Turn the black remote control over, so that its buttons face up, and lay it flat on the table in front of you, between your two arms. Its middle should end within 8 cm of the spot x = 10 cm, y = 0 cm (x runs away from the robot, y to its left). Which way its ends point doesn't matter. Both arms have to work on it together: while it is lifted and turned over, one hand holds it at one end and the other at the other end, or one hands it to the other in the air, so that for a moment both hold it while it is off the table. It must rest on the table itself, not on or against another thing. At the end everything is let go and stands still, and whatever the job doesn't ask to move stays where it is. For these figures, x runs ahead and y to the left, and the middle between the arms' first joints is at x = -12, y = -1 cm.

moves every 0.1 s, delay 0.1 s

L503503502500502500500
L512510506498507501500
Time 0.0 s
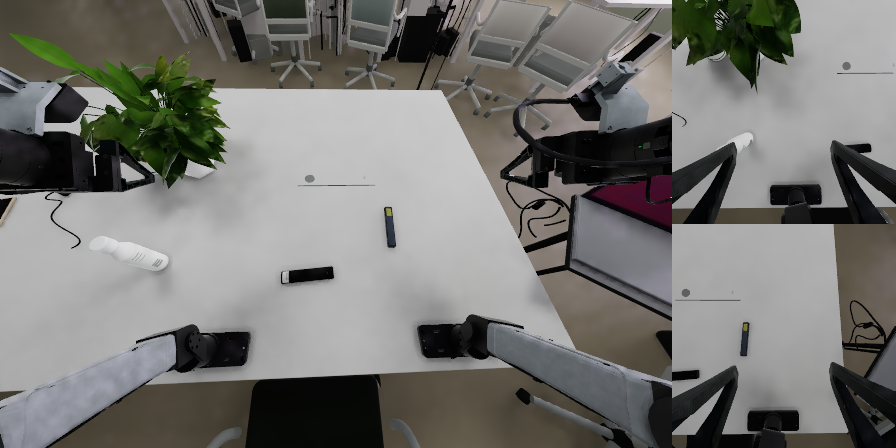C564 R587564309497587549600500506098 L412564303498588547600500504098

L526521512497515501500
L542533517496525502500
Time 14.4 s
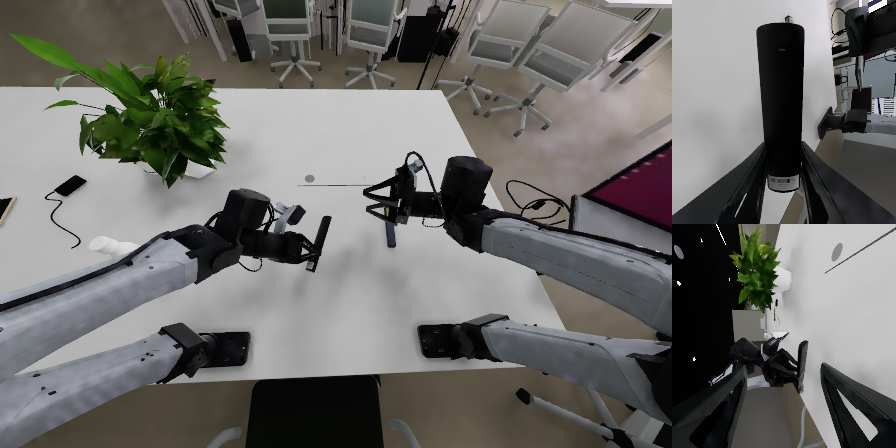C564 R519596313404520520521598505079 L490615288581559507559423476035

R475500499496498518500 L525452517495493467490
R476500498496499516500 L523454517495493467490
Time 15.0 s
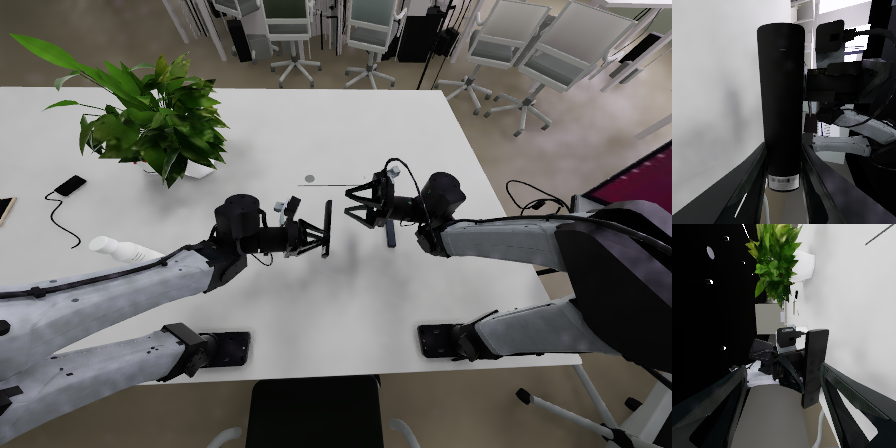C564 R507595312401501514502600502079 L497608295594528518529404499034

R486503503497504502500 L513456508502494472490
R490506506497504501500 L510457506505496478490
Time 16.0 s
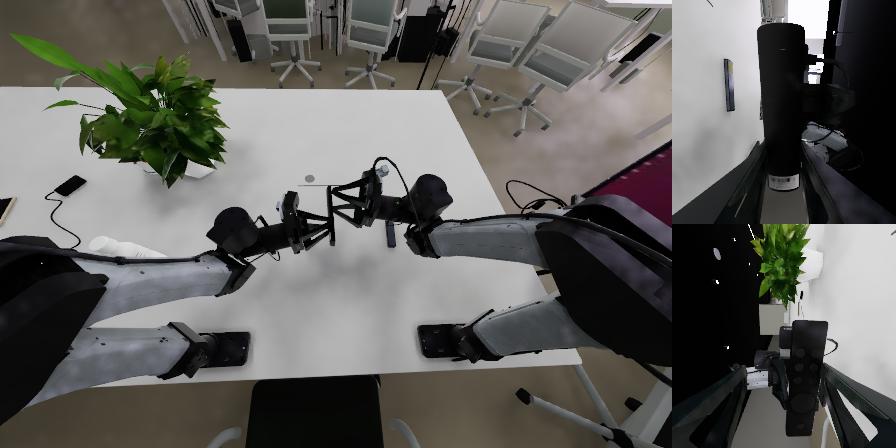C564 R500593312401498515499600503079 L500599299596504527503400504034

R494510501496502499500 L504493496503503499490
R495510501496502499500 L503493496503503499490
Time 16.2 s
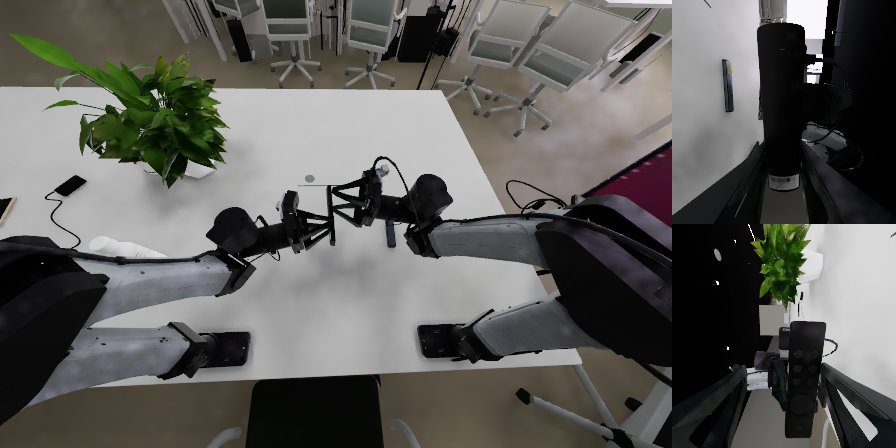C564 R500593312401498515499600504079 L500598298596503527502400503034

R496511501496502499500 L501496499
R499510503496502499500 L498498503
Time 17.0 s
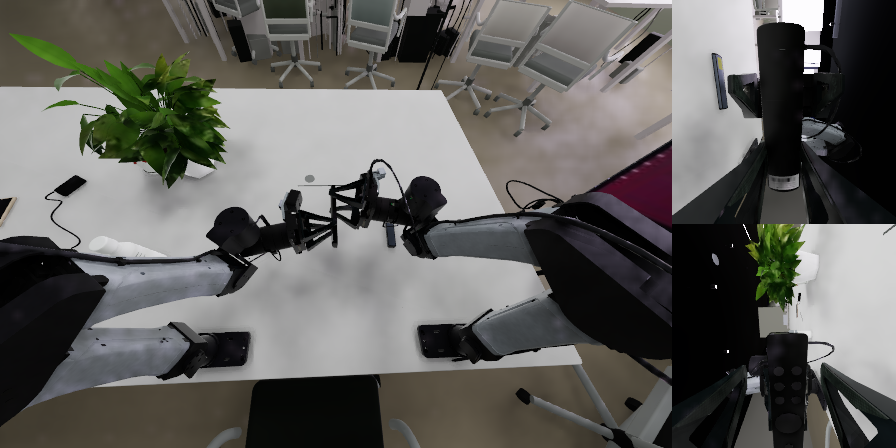C564 R498596313401500517500600500079 L501597297597501524501400501034

L499501501
hold
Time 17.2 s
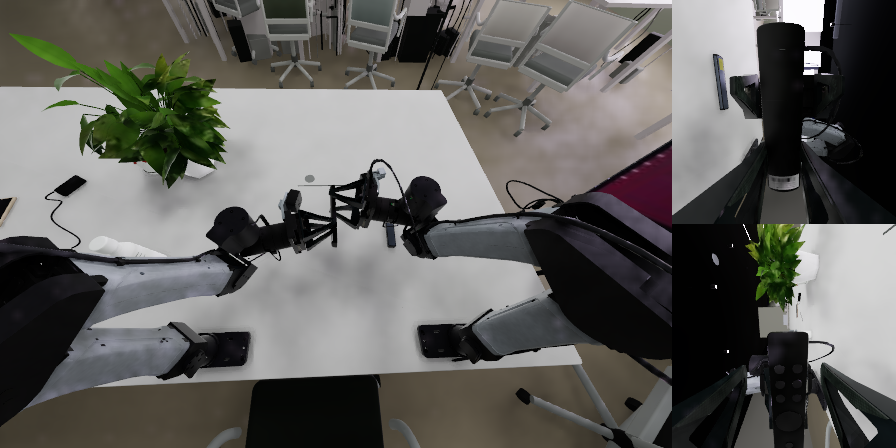C564 R498596313401500517500600500079 L501597297597501524501400501034

hold
hold
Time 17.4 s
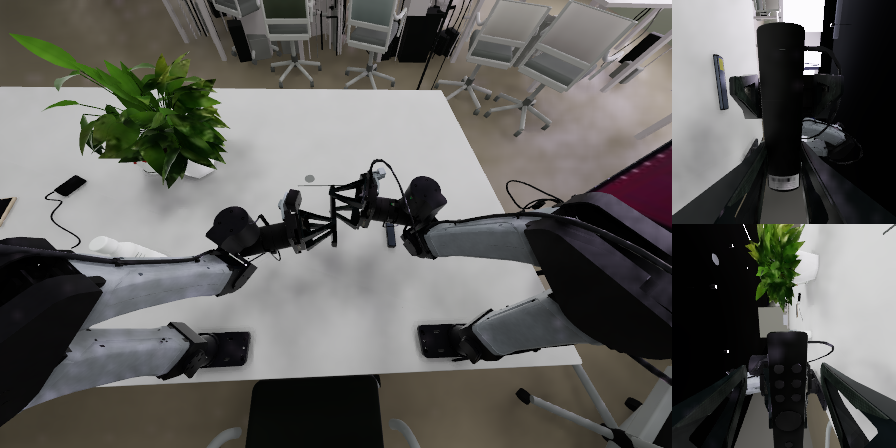C564 R498596313401500517500600500079 L501597297597501524501400501034

hold
hold
R501502499500500500480
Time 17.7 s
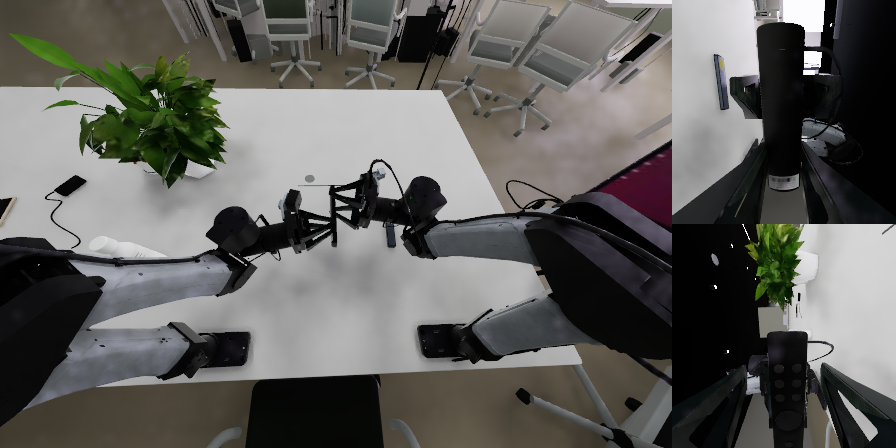C564 R498596313401500517500600500079 L501597297597502524501400501034

R502503500500500500480
R502503500501500501460
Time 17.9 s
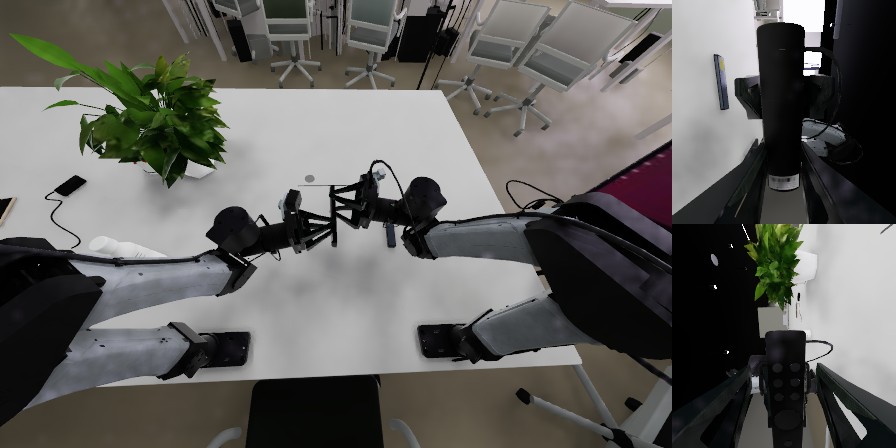C564 R499596312401500517500600500064 L501597297597502524501400501034

R502501501501500501460
R502501502501500501460
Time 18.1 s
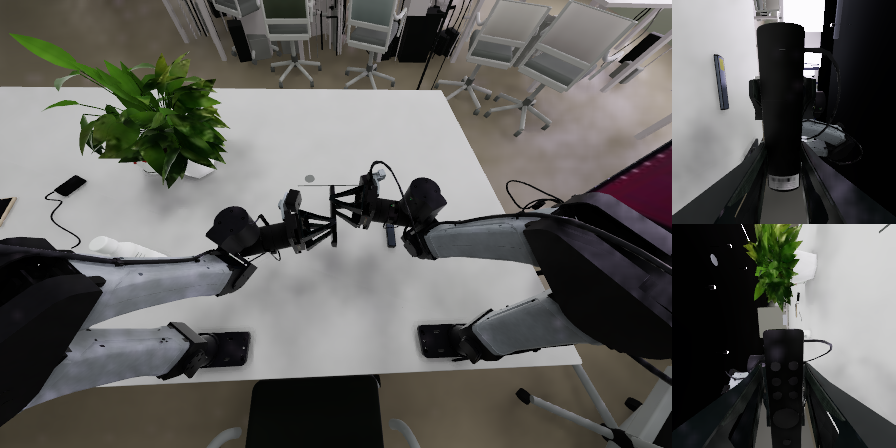C564 R499597312401500517500600499040 L501597297597502524501400501034

R501500502501500501466
R501500501501500501467
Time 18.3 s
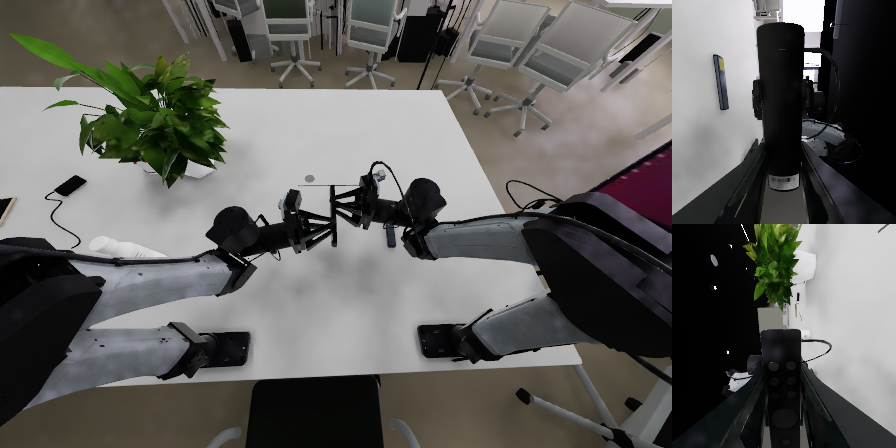C564 R499597312401500517500600499034 L501597297597501524501400501034

R501500501501500501467
hold
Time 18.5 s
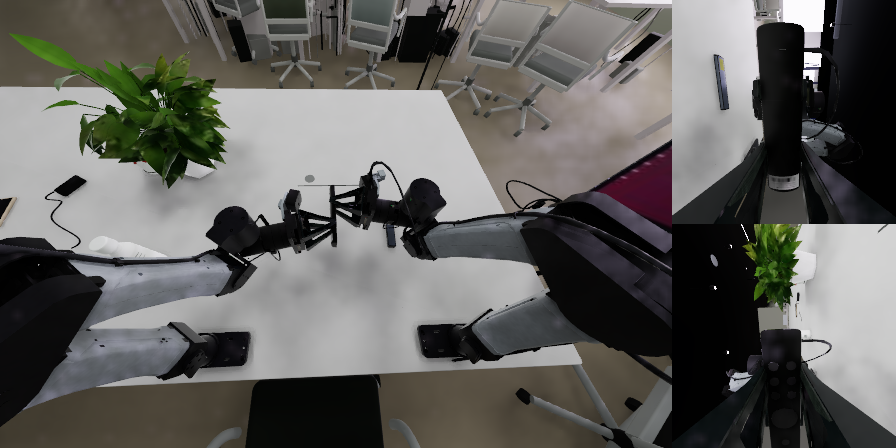C564 R499597312401500517500600499034 L501597297597502524502400501034

hold
L500500499500500499532
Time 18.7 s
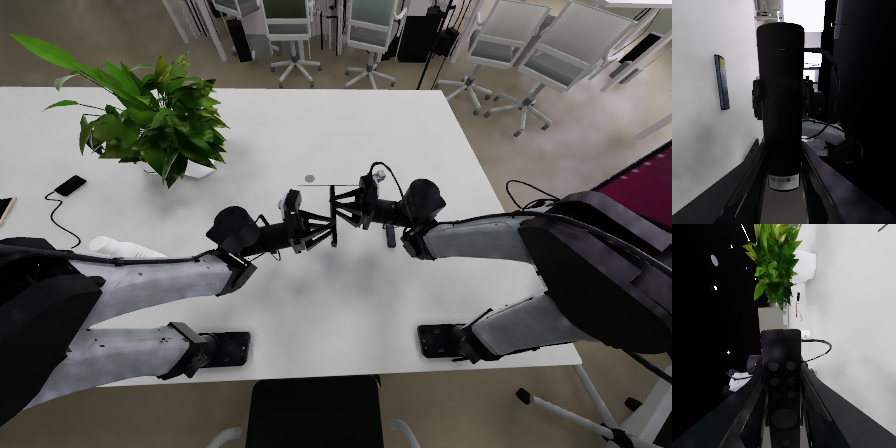C564 R499597312401500517500600499034 L501597297597502524502400501034

L500500499500500499532
L500500499500500499528
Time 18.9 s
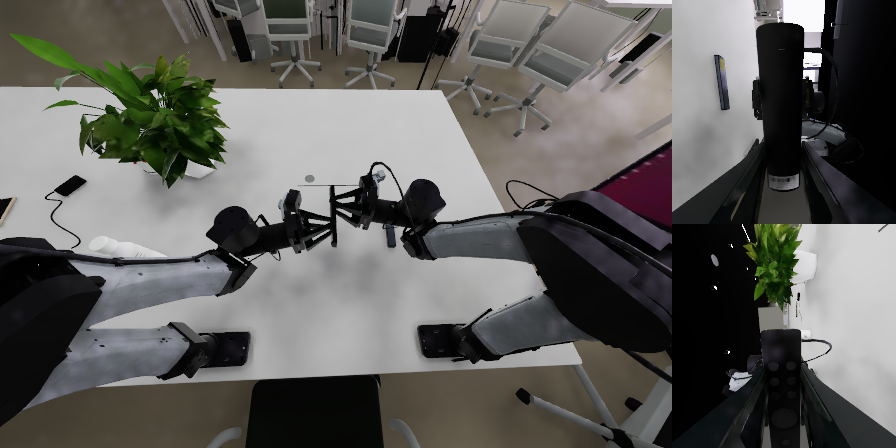C564 R499597312401500517499600499034 L501597297597501524501400500051

L501502499
L501504499
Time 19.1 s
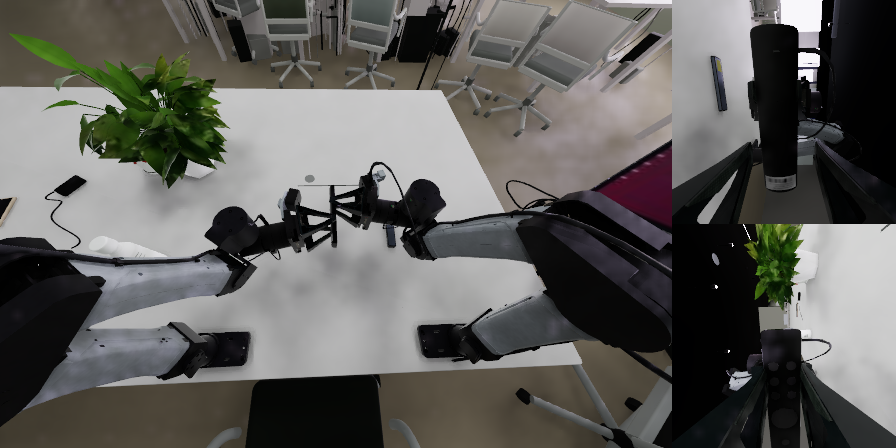C564 R499597312401499516499600500034 L501596297597500524501400499065

L501504499
R500501500500501496490 L491504499498500502500
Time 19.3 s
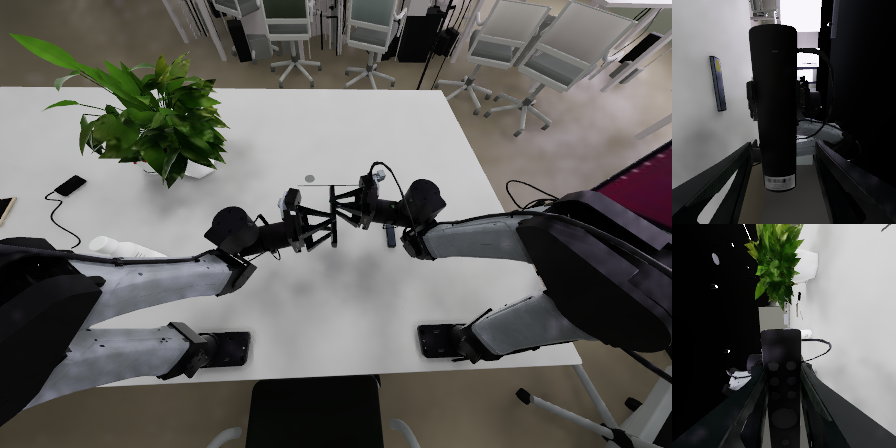C564 R499597312401499516499600500034 L501596297597500524500400499065

R500503498500501492490 L481504499498499504500
R499506495501501485490 L467503499499499508500
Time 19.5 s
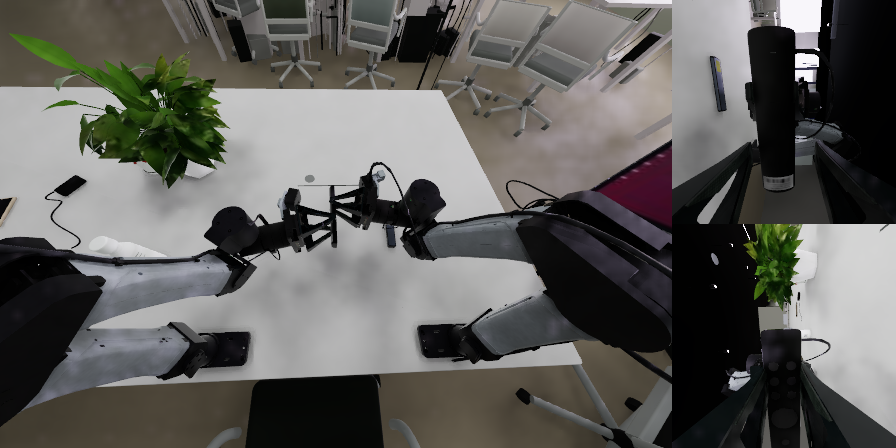C564 R499598312401501516501600499034 L500596298597500525500400500065

R499505492502500480490 L459500495500500511500
R498503495503500483490 L470502492501502510500
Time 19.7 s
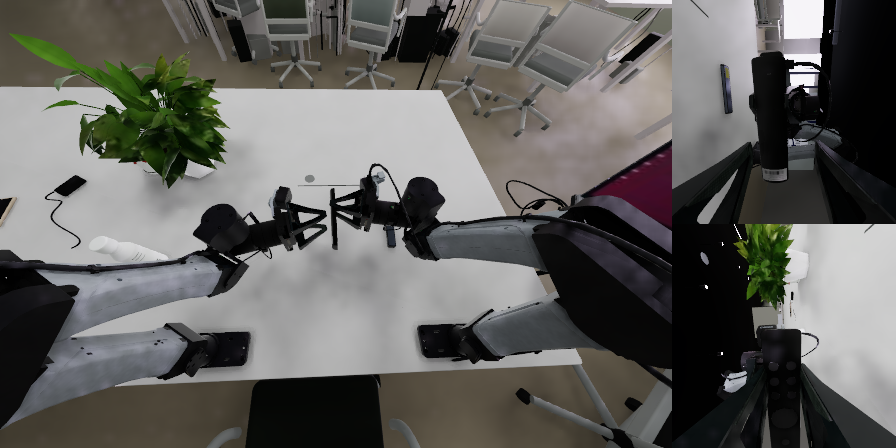C564 R499599311402508517507600498034 L494595300596503529503400500065

R496510492502500481490 L471508489499503515500
R496520489501500478490 L468515489496503520500
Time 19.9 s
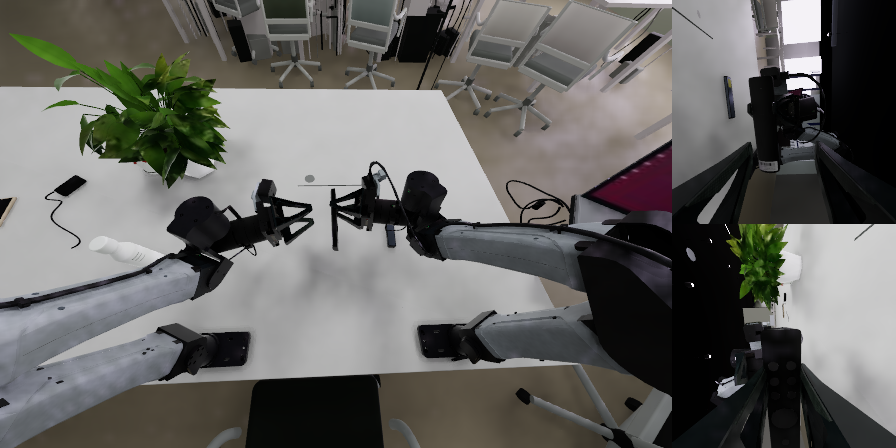C564 R499599311403515517515599500034 L488591300595505531506400496065

R496516489500500481490 L472512490496502518500
R497514490502500480490 L470504492498502518500
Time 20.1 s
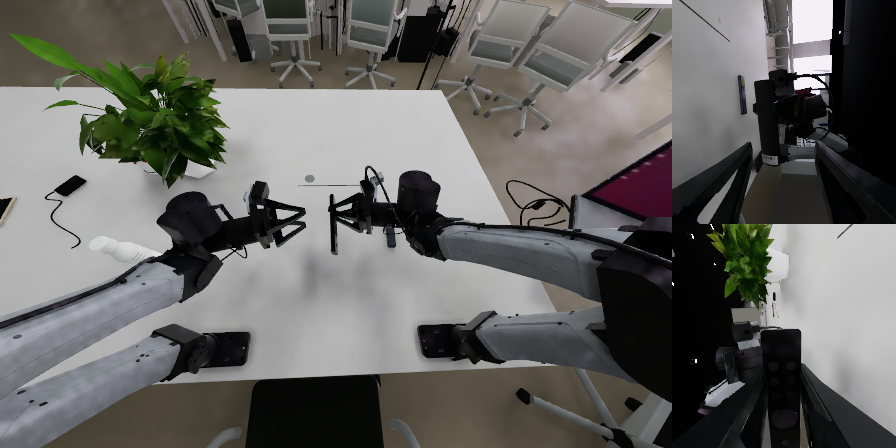C564 R499604308405525517525597499034 L483592300594513532515401497065

R498514491503501479490 L468508489496503521500
R498509492503500483490 L473509489495503517500
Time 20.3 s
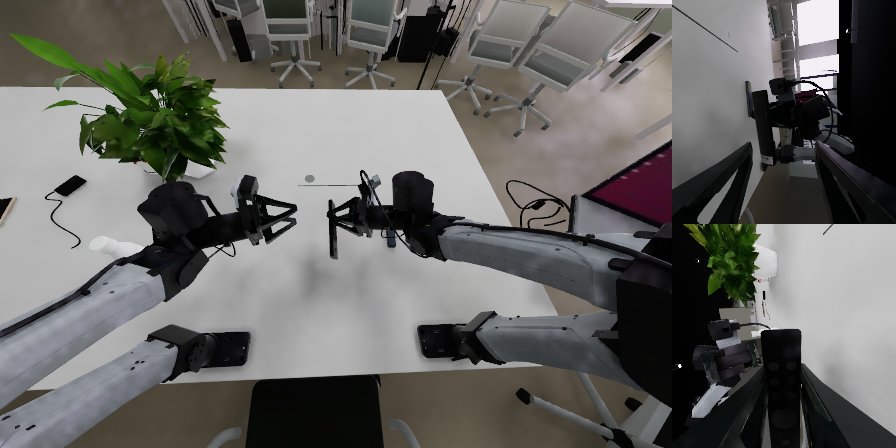C564 R498607307407534516534594498034 L478591301592520534523403495065

R499511492503500481490 L470504487496503518500
R500513493504500479490 L468505483496504519500
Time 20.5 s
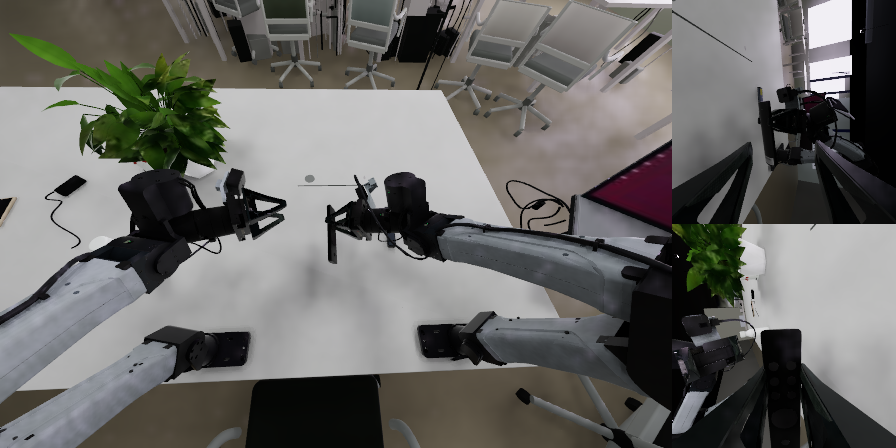C564 R498610305411543516543590498034 L473590302589528536532405496065

R500507494504500483490 L473503485496504516500
R500510494504500482490 L470498484498503517500
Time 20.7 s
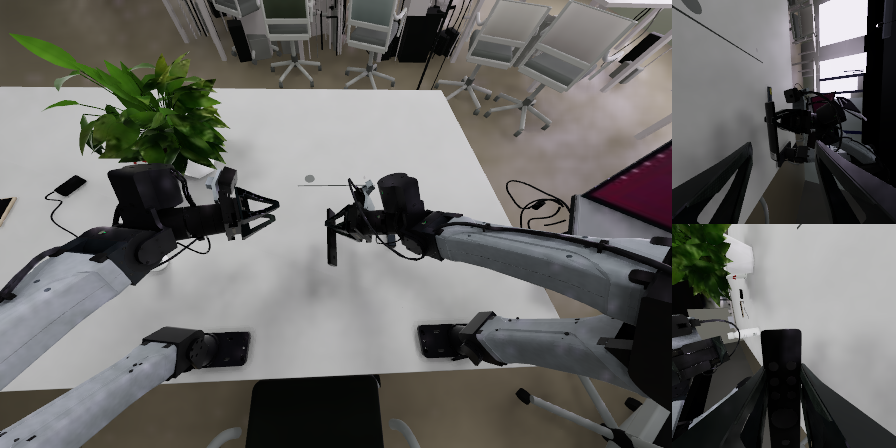C564 R498613304415551516551586499034 L468590303586536537540408497065

R502514494503501480490 L468500483497503519500
R500509496503500483490 L472500486496502516500
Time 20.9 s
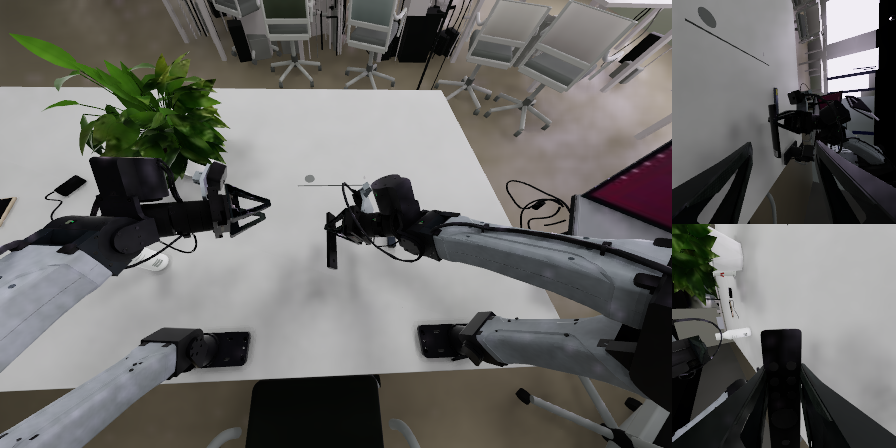C564 R498616303420558517558581499034 L463588302583542537547412496065

R500513496503500481490 L470499488497502517500
R502520497502500478490 L467500486495502519500
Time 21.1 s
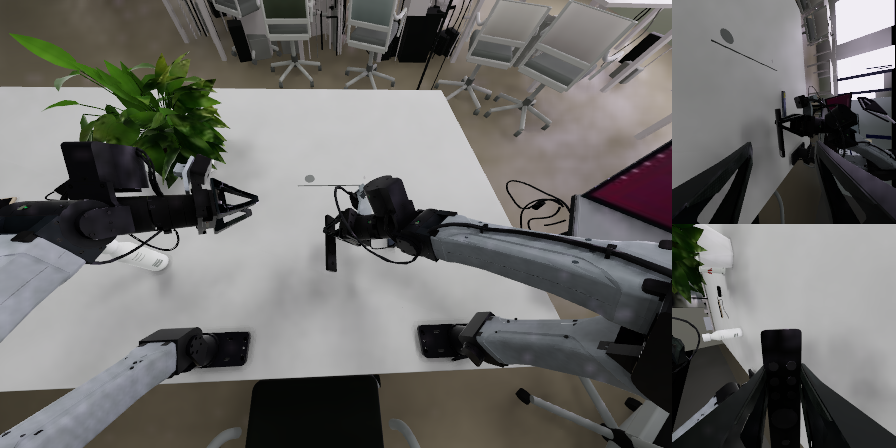C564 R497617302425563517564577501034 L458586303578548539554416495065

R503518497501500481490 L472500487496501515500
R504520496501500479490 L474497487497502516500
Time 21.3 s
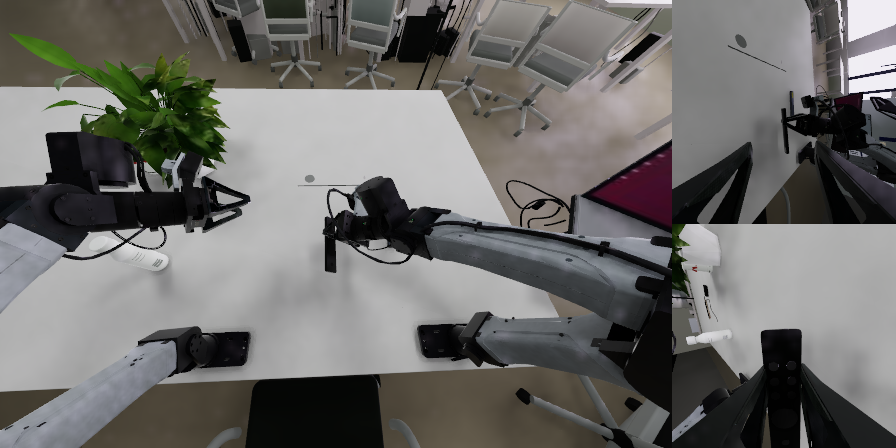C564 R497620302431570518571570501034 L452585303573555540561421497065

R505522496501500477490 L476499485496502516500
R503523497502500474490 L477497488496501515500
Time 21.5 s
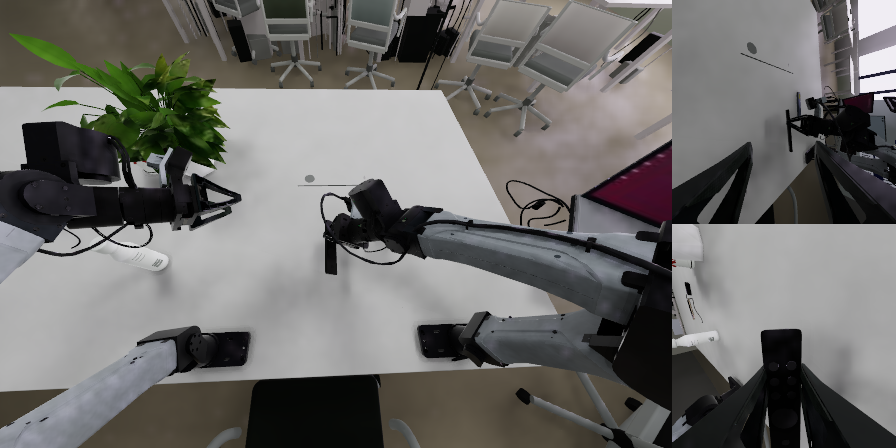C564 R498623301437576518577564501034 L449584303569560540567426497065

R504524496502500472490 L481497489497501514500
R508523497502500470490 L490501487496502509500
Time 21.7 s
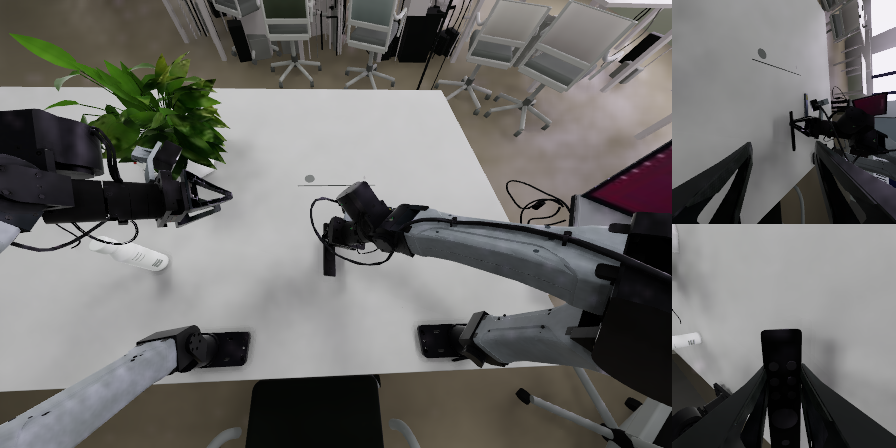C564 R496627301446582518584555502034 L445583303564565542573431497065

R510521497502501470490 L495503487495502505500
R512519498501501469490 L498504489495502502500
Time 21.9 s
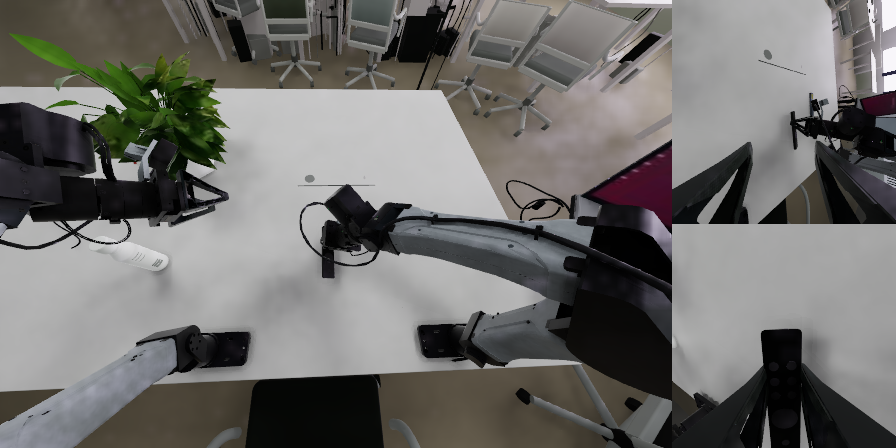C564 R496631300457588518590544502035 L443583303561568541576435497065

R514516497501501470490 L500502490496502501500
R514511497501501476490 L500500492497502500500
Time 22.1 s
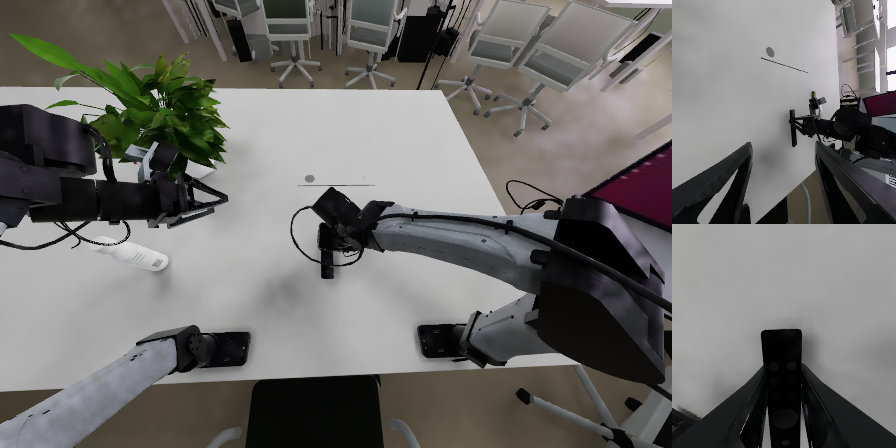C564 R495634301468593519595532503035 L443583302560569540576435497065

R516508495500501479490 L501499492
R515507495500502480490 L501499493
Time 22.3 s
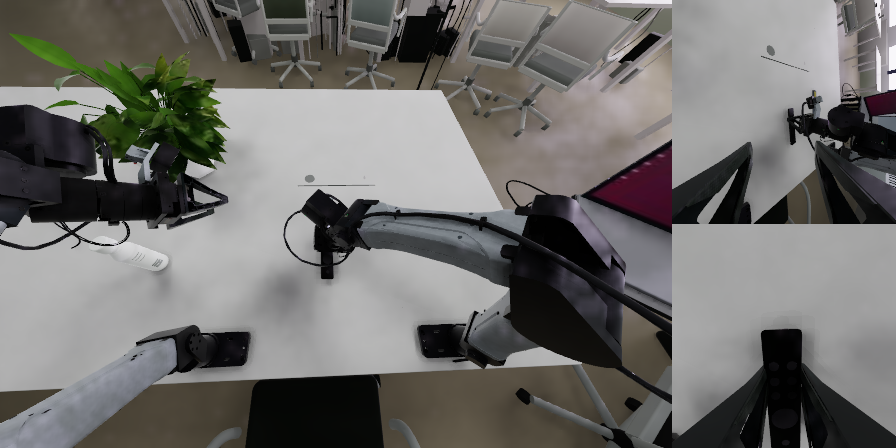C564 R496637301477595519597523503035 L442583302560570539577436498065

R512507496500501480490 L501499495
R511507496500501483490 L501500497
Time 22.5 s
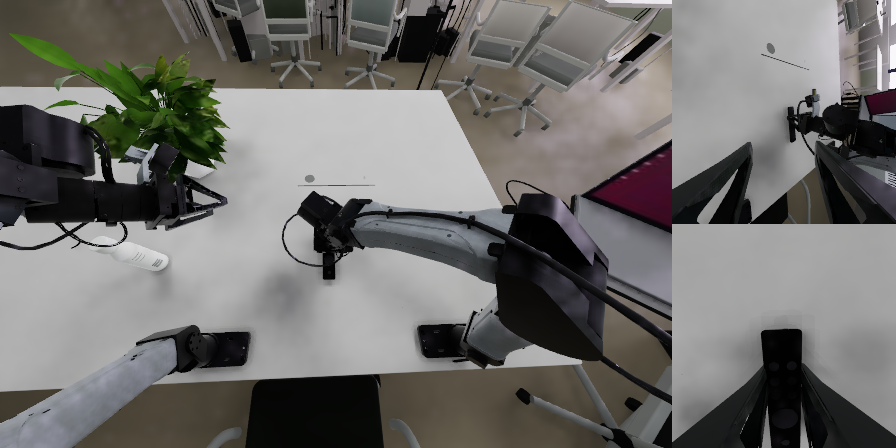C564 R497638301484597519599516503035 L442583301560570538577436498065

R512507495500501485490
R513504495500502487490
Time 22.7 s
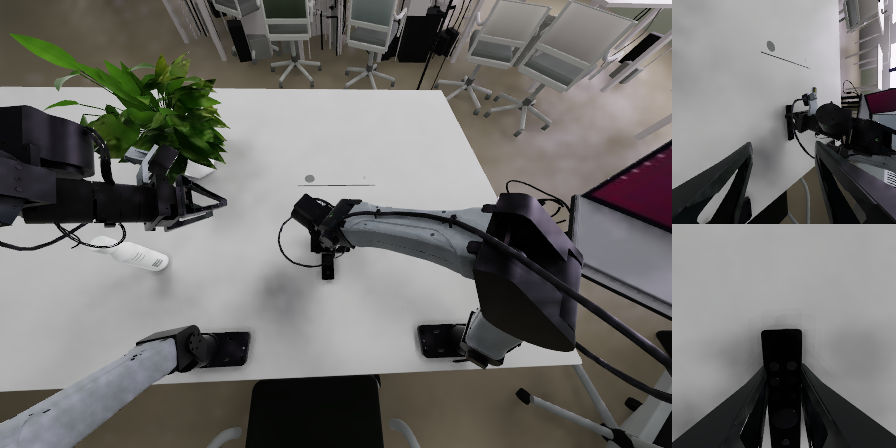C564 R496640301489597520599511504035 L442583300560571538577436498065

R512502495500502489490
R512502495500502491490
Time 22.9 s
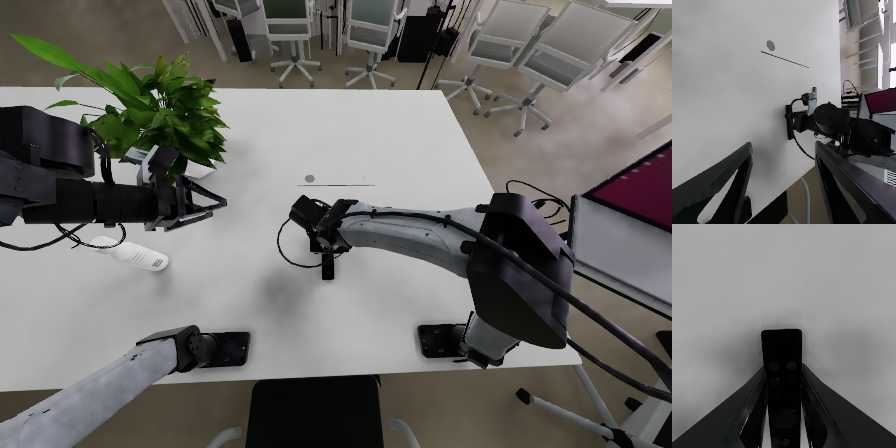C564 R496640301491598520600508504035 L442583300560571537577436498065

R512501495499501492490
R512501495499501492490
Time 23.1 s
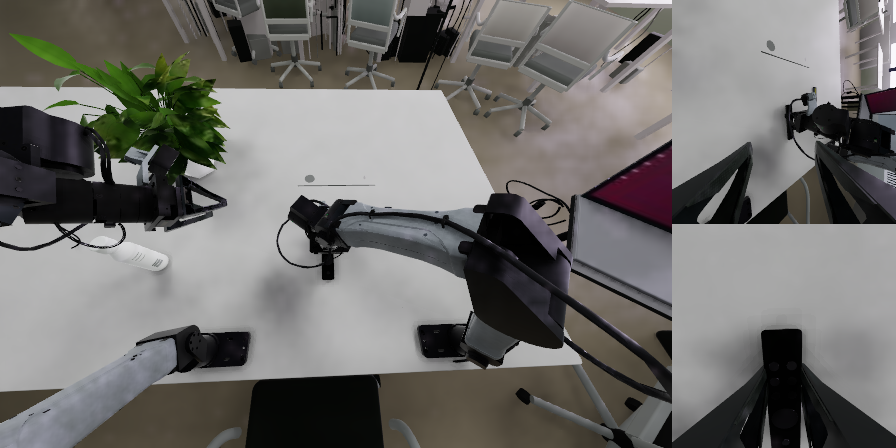C564 R496640301492598521600507504035 L442583300560571537577436498065

R510501495499501493490
R508501495499501494490
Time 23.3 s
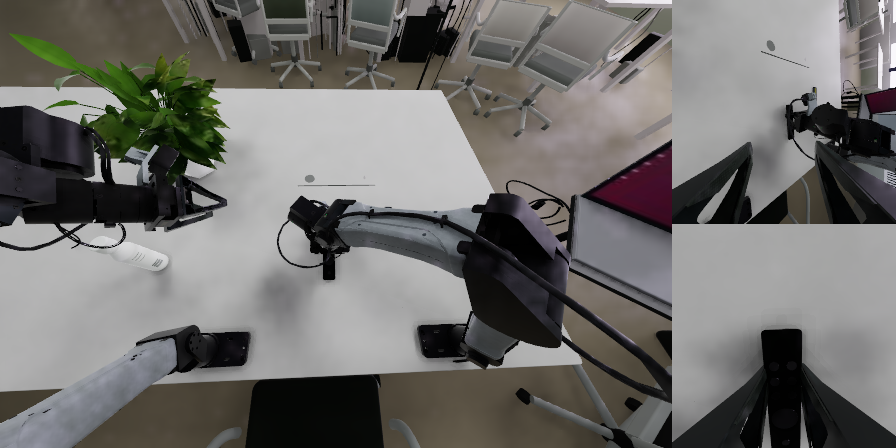C564 R497640301495598521600504503035 L442583300560571537577436498065

R506501496499500496490
R504501498
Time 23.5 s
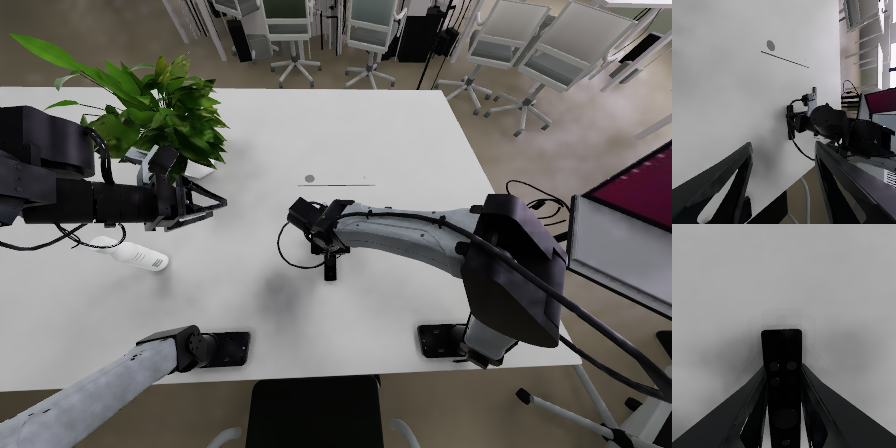C564 R498640300498598520600502502035 L443583300560571537577436498065

R502500499
hold
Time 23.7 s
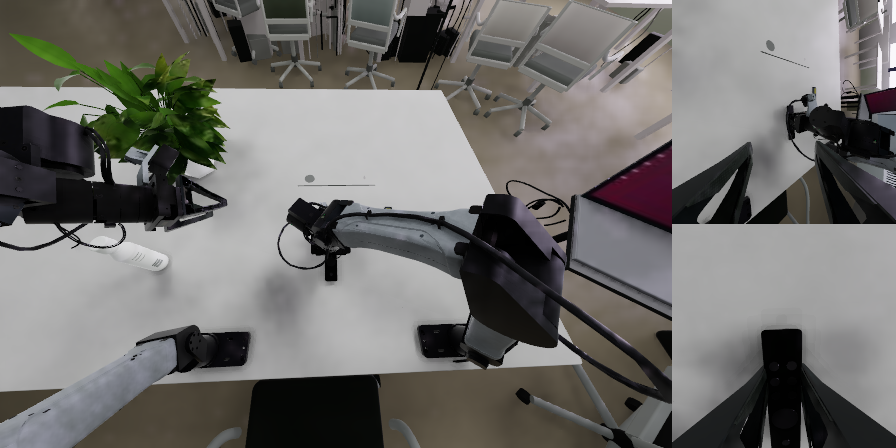C564 R499640300499598521600500502035 L443583300560570537576436498065

hold
R500501499499500501532
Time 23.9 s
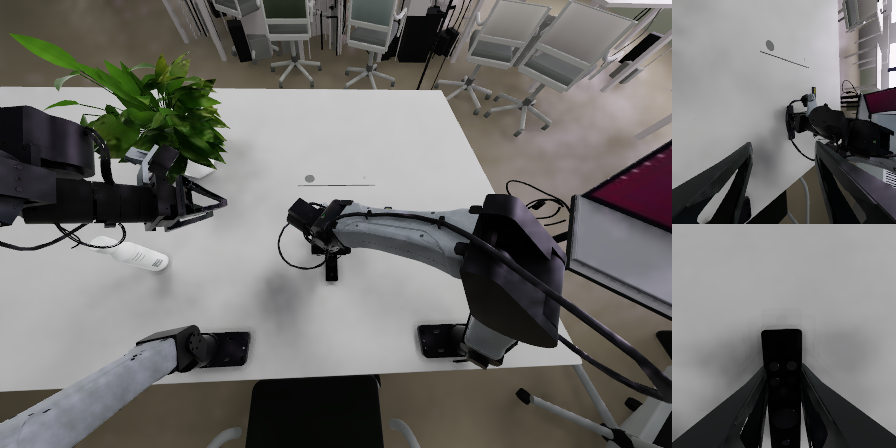C564 R499640300500598520600500502035 L443583300561570537576435498065

R499501499499500501532
R499501499499500501528
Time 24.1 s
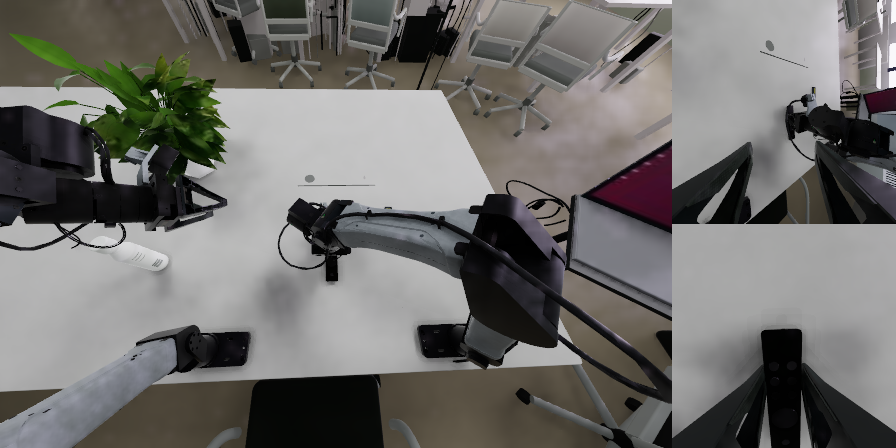C564 R499640300500598520600499502051 L443583300561570537576435498065

hold
hold
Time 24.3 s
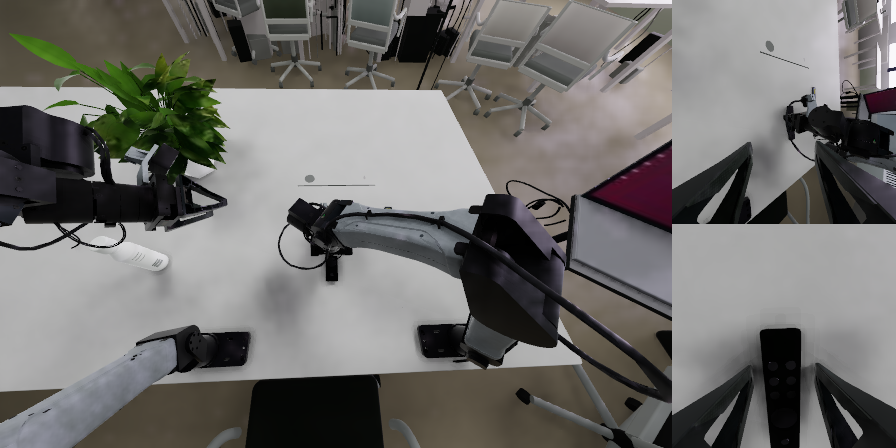C564 R499640300500598520600499502066 L443583300561570538576435497065

hold
hold
R499485500
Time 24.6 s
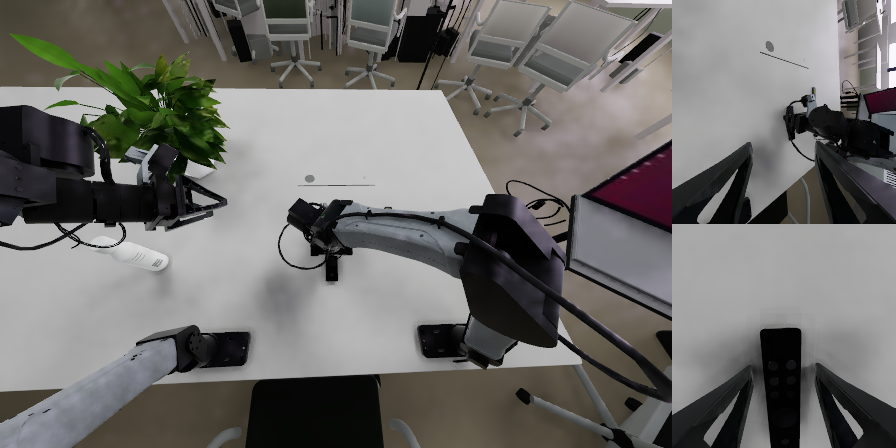C564 R499640300500598520600499502066 L443583300561570538576435497065

R501470501
R508447502
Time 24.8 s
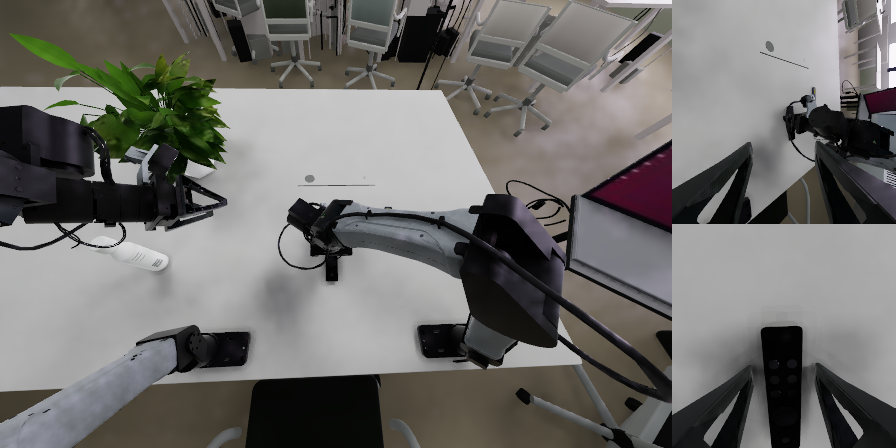C564 R499640299500598518600499503066 L443583300561570538576435497065

R514426503
R526419503503500502500
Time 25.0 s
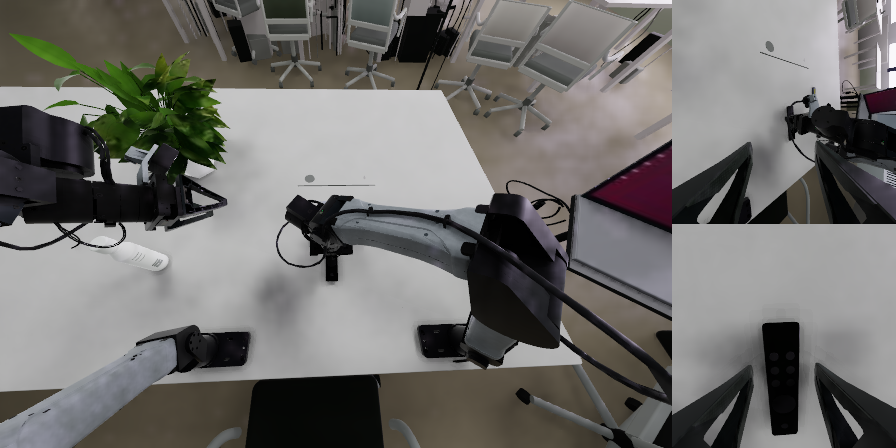C564 R500635299501599517600499502066 L443583300561570538576435497065

R535421503503499501500
R531448500
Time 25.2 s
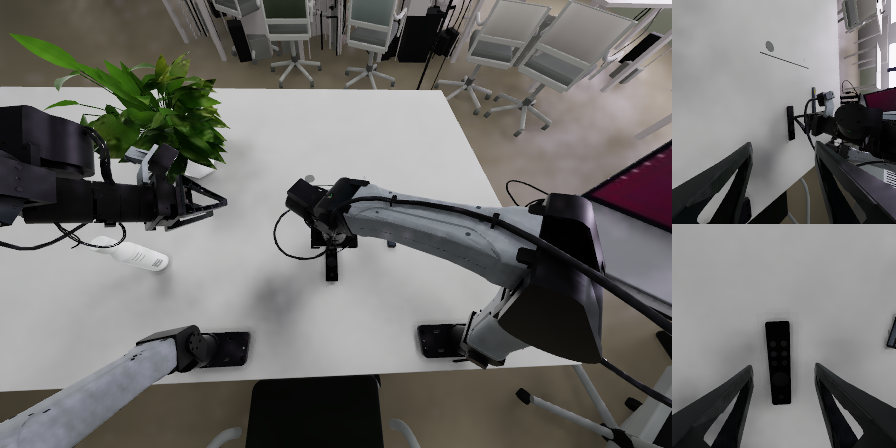C564 R502623300498598519600502501066 L443583300561570538576435497065

R521472498
R511488497500498498500
